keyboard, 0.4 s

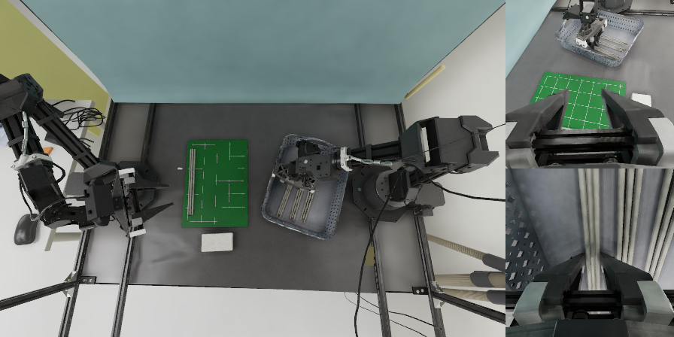R 144 795 170, 2 100 0, 91 -2 -40, 18. L -216 532 82, 84 46 28, 26 12 -96, 39. Camera 809, 0 96 27, 100 0 0

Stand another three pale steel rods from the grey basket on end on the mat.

R> r9 x7
